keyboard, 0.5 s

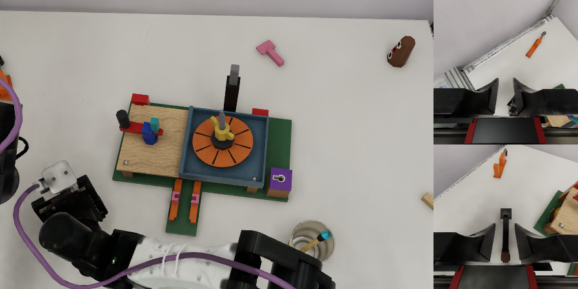R -246 807 285, -51 34 79, 84 0 54, 49. L -355 632 267, -70 55 45, 54 -1 84, 36. Camera 863, 4 90 44, 100 -4 0

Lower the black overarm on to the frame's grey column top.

R> a11 f10 w17 L> x1
